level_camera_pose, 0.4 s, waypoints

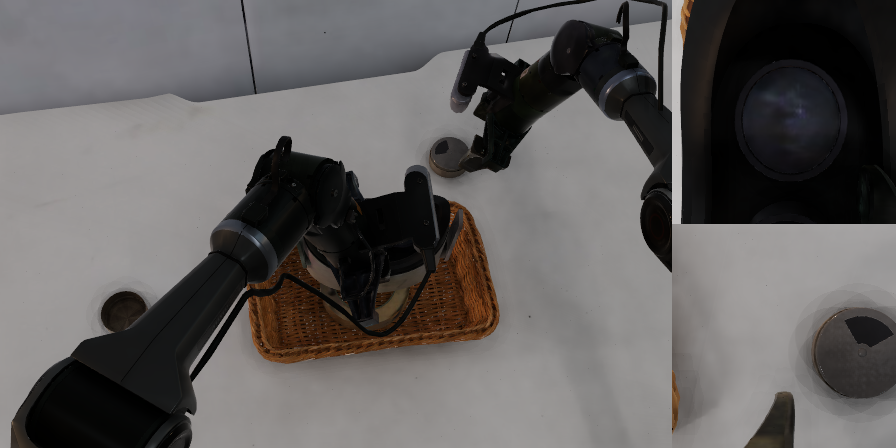R 188 850 578, -38 92 12, 32 1 95, 81. L 46 767 349, 33 94 8, 12 5 -99, 15. Camera 926, 0 89 47, 100 0 0
R547712395462592512532501595081 L511692337533594508512505401015

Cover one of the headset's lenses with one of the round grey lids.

R547712395462592512532501595080 L511693335533594504511500401000
